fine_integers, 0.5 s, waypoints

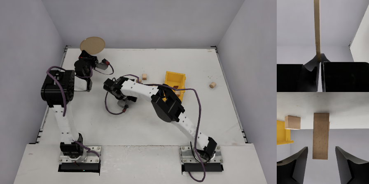R 395 21 76, 58 -38 -72, 50 86 -5, 55. L 562 340 159, 100 -1 -2, -2 0 -100, 5. Camera -115 15 870, 49 0 -87, 0 -100 0
39507,2090,7586,5978,23282,-3098,5512,56224,34017,15906,-12194,12331,-12085,457

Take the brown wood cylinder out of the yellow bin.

39773,-301,13843,8099,23416,-2101,5371,56224,34011,15880,-12198,12341,-12084,0
